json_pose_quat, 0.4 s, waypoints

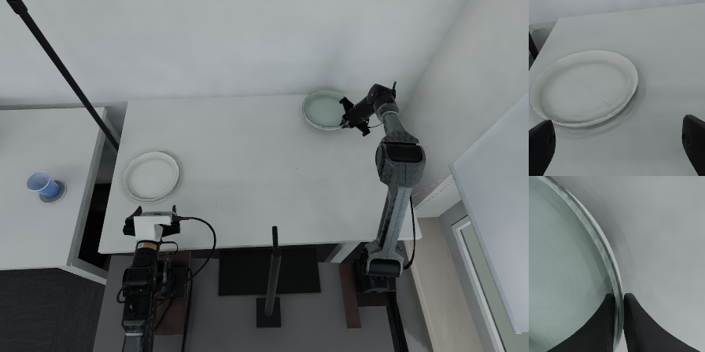R 502 -294 60, 27 23 -94, -77 -54 -35, 4. L 172 308 112, 92 6 -39, 3 -100 -7, 88. Camera -173 21 952, 47 -2 -88, -3 -100 1
{"right": {"position": [0.502, -0.294, 0.060], "rotation": [0.166, -0.875, 0.451, -0.068], "gripper": 0.004}, "left": {"position": [0.172, 0.308, 0.112], "rotation": [0.037, -0.833, 0.005, -0.551], "gripper": 0.088}}

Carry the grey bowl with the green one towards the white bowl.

{"right": {"position": [0.503, -0.293, 0.065], "rotation": [0.169, -0.875, 0.448, -0.072], "gripper": 0.000}}
